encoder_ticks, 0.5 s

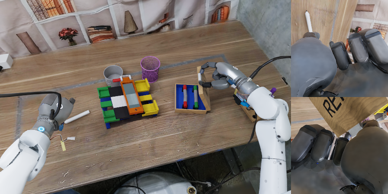R joints -67 0 27 -120 -44 11 46, 527 -277 170, 37 60 -71, -90 43 -10, 34, tips -36 -148 228, -32 -190 229, -10 -145 131, 11 -149 125, 27 -153 115. L joints 79 66 -8 -133 70 -4 -25, 510 259 182, 48 25 -84, 83 -45 34, 33, tips -29 144 235, -29 185 235, -4 146 139, 19 148 135, 33 153 123. Camera 48 86 875, 53 -15 -83, -27 -96 0
1285,2045,2352,685,1548,2176,2566,34,-36,-148,228,-32,-190,229,-10,-145,131,11,-149,125,27,-153,115,2947,2794,1956,538,2848,1999,1766,33,-29,144,235,-29,185,235,-4,146,139,19,148,135,33,153,123

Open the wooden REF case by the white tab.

1288,2017,2466,880,1832,2313,2534,28,-36,-148,228,-32,-190,229,-10,-145,131,11,-149,125,27,-153,115,2947,2794,1956,538,2848,1999,1766,35,-29,144,235,-28,184,235,-4,146,139,19,148,135,33,153,123
